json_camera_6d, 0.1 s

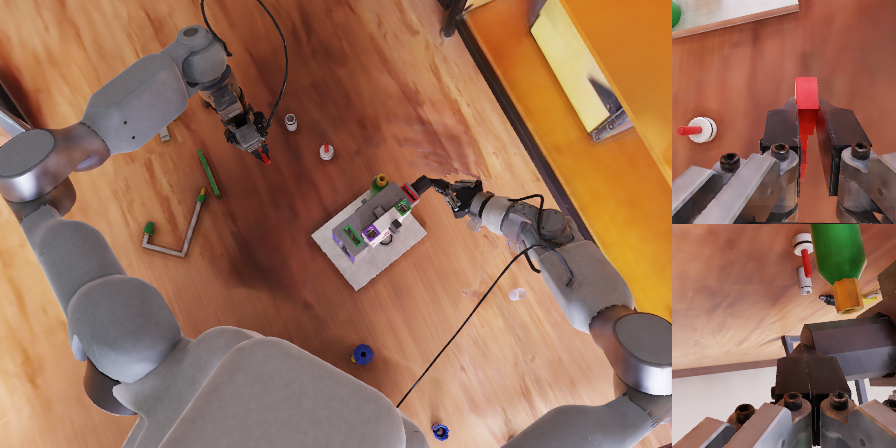R 205 -95 1253, -69 -42 59, -65 71 -26, 0. L -155 -144 1253, 31 53 79, -86 50 0, 10. Camera 1427, 0 -21 -98
{"right": {"position": [0.205, -0.095, 1.253], "rotation": [0.317, 0.563, 0.764, -0.652, 0.714, -0.256], "gripper": 0.000}, "left": {"position": [-0.155, -0.144, 1.253], "rotation": [0.398, 0.681, -0.614, -0.864, 0.504, -0.001], "gripper": 0.010}}

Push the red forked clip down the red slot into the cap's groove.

{"right": {"position": [0.197, -0.091, 1.252], "rotation": [0.315, 0.562, 0.765, -0.638, 0.722, -0.268], "gripper": 0.000}, "left": {"position": [-0.121, -0.144, 1.239], "rotation": [0.387, 0.646, -0.657, -0.849, 0.528, 0.019], "gripper": 0.000}}
